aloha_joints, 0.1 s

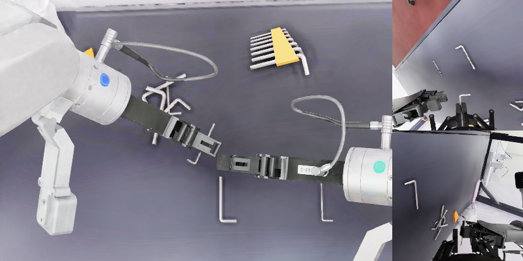R joints 74 50 -108 -97 -43 -21 -12, 395 -15 113, 18 88 -44, -12 47 88, 19. L joints -92 32 118 -75 57 -52 19, 423 24 104, -18 -64 -74, 44 62 -65, 1. Camera 287 4 720, 24 4 -97, -1 -100 -4
[-1.611, 0.566, 2.063, -1.301, 0.992, -0.908, 0.335, 0.02, 1.285, 0.874, -1.887, -1.699, -0.744, -0.363, -0.205, 0.27]

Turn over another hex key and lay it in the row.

[-1.589, 0.608, 2.082, -1.312, 1.036, -0.844, 0.518, 0.00, 1.224, 0.893, -1.882, -1.657, -0.803, -0.325, -0.384, 0.29]
